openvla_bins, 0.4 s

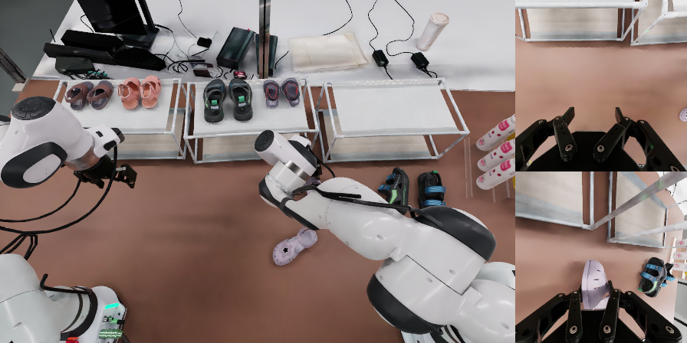R 200 29 1038, 52 30 80, 84 -32 -43, 50. L -419 42 834, 1 46 89, 100 -1 0, 83. Camera 1012, 0 -46 -89

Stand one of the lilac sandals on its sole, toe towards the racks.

120 134 137 127 167 111 31 128 128 128 128 128 128 250
